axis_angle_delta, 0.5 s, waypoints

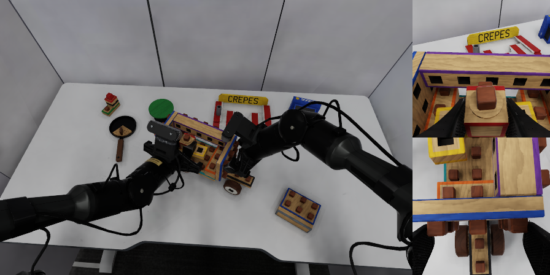R 337 -58 154, 20 46 -87, 92 -40 0, 77. L 351 65 174, 81 -34 -47, -37 -93 4, 31. Camera 20 -8 695, 56 4 -83, 7 -100 0

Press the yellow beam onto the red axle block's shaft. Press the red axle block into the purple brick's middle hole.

right position: 0.0 0.0 0.0; gripper: 3.6
left position: 0.5 -1.2 -1.6; rotation: 0.99 -0.02 -0.15 2.6; gripper: 0.0
